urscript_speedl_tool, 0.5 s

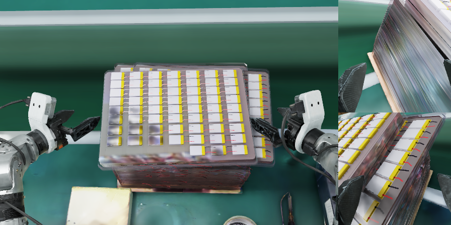R 183 695 401, -58 37 73, 81 38 45, 82. L -213 709 414, 60 37 71, 79 -38 -47, 82. Camera 925, -3 86 51, 100 3 0

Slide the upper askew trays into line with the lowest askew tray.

speedl(in_tool([0.002, 0.005, 0.001, -0.01, 0.00, 0.00]), a=5) # right
rq_move(0) # right
speedl(in_tool([0.000, 0.000, 0.000, 0.00, 0.00, 0.00]), a=5) # left
rq_move(0) # left
